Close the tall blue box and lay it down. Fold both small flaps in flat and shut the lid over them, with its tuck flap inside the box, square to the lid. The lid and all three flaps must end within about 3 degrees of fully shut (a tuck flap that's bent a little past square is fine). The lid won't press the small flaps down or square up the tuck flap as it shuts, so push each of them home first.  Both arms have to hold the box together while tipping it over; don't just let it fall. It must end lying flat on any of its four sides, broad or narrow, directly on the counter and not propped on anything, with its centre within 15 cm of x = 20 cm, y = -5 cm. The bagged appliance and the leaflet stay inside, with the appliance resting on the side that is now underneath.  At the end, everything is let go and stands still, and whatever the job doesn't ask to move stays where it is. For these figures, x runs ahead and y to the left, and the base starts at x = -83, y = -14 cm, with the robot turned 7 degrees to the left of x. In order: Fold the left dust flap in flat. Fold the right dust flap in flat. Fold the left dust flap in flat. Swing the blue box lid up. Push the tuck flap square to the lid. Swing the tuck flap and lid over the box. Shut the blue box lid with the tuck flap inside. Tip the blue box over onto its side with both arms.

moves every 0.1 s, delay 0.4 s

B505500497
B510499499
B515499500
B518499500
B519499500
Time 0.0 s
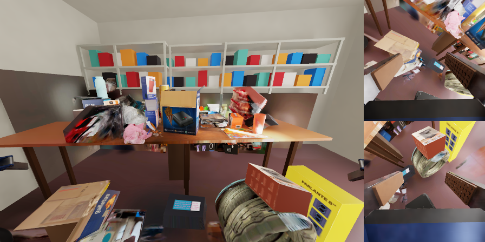C517 R626569312503584555580531449076 L365568329498563577585460534075 E500517

B519499500
B519498501
B519498501
B519498501
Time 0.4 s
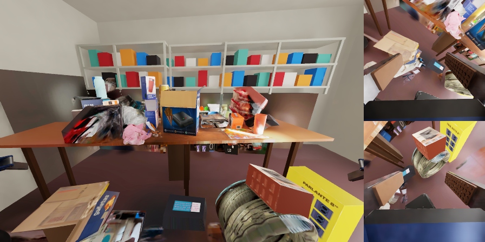C517 R628567314503584555580531449076 L367567331498563577585460534075 E500517

B519498501
B518498500
B518498500
B518498500
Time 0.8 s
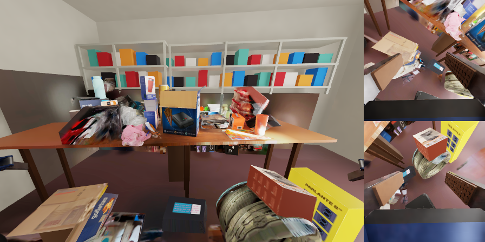C516 R627567316503584555580531449076 L366566333498563577585460534075 E500517

B519498501
B519498501
B519498501
B519498500
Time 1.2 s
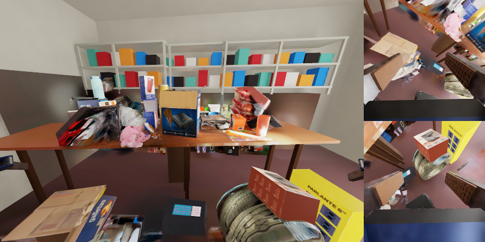C516 R626568315503584555580531449076 L364567331498563577585460535075 E500517

B519498500
B519498501
B519498501
B519498501
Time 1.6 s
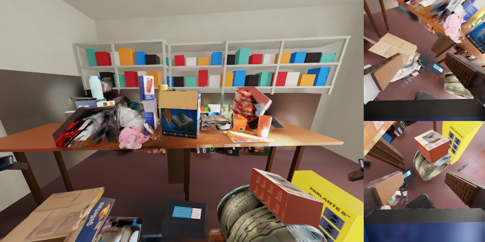C516 R626566318502584555581531450076 L364565331497563577585460536075 E500517

B519498501
B519498501
B519498500
B519498500
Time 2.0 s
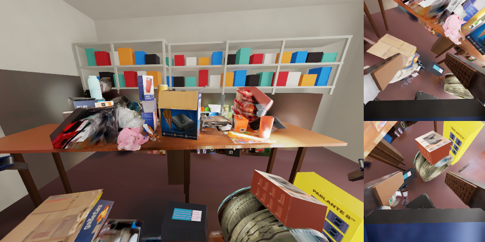C516 R626569316502584555580531449076 L364568331498563577585460535075 E500517

B519498501
B519498501
B519498501
B519498501
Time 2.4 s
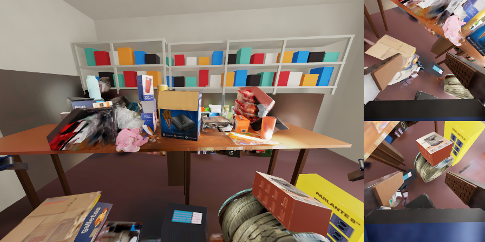C516 R627567315503584555580531449076 L366566332498563577585460534075 E500517

B519498501
B518498500
B518498500
B518498501
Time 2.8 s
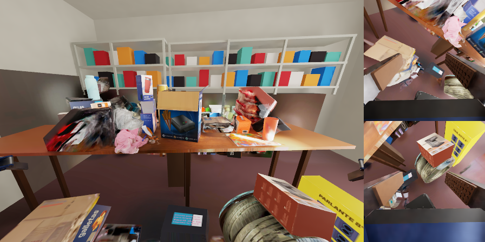C516 R625568311503584555580531448076 L364567330499563577585460534075 E500517

B519498501
B519498501
B519498501
B519498501
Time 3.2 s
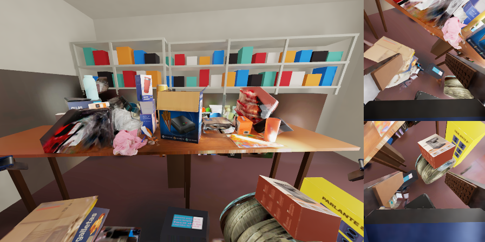C516 R626569315502584555580531449076 L364568330498563577585460535075 E500517

B519498500
B519498500
B519498501
B519499501
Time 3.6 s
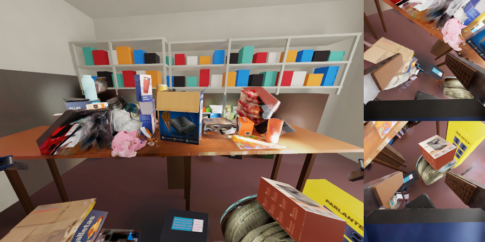C516 R626567315502584555580531449076 L365567330498563577585460535075 E500517

B519499501
B519498501
B519498501
B519498501
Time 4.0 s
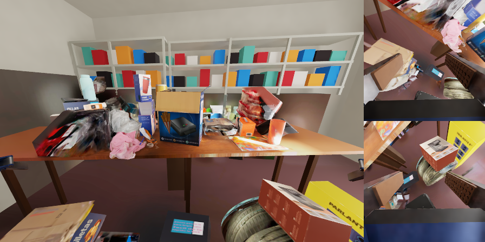C516 R628567316502584555580531449076 L366567331498563577585460535075 E500517

B519498500
B519498500
B519498501
B519498501
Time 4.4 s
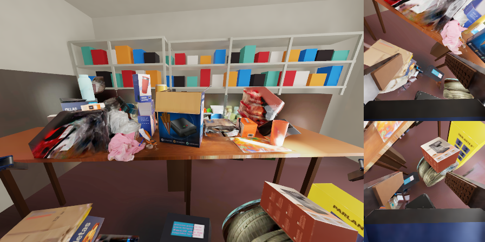C517 R627569316502584555581531450076 L366568329497563577585460536075 E500517

B519498501
B518498501
B518498500
B518498500
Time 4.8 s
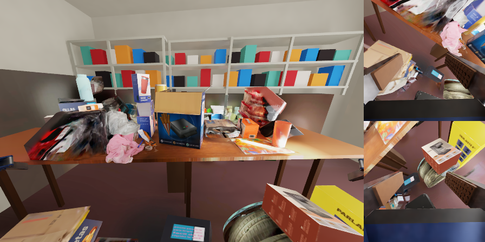C517 R627571318502584555581531450076 L366571331497563577585460536075 E500517

B519498501
B519498501
B519498501
B519498501
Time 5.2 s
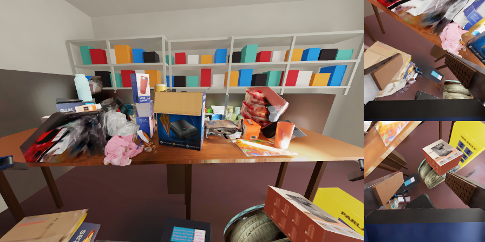C517 R628570315502584555581531450076 L366570329497563577585460536075 E500517

B519498500
B519498500
B519498501
B519498501
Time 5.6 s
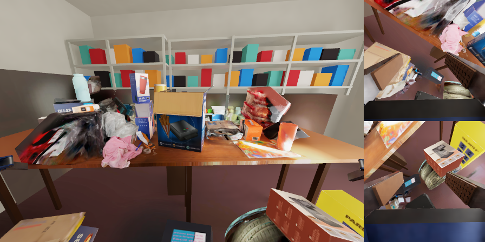C516 R626568320502584555581531450076 L365568334497563577585460535075 E500517

B519498501
B519498501
B519498501
B519498501
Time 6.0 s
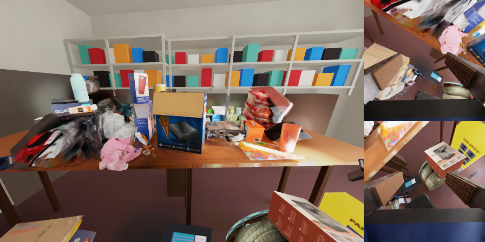C516 R626568315502584555580531449076 L364567330498563577585460535075 E500517

B519498500
B519498500
B519499501
B518499501
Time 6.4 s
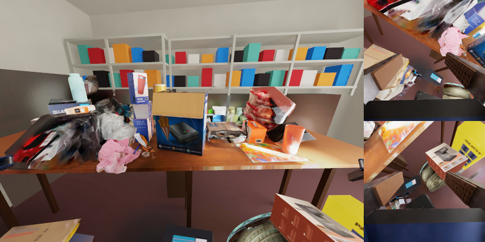C517 R624570317502584555580531449076 L363569332498563577585460535075 E500517

B518498501
B518498501
B519498501
B519498500
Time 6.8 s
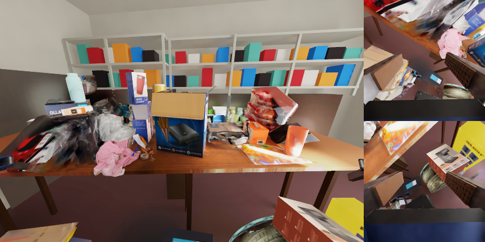C516 R626565318502584555580531449076 L364564334498563577585460535075 E500517

B519498500
B519498501
B519498501
B519498501
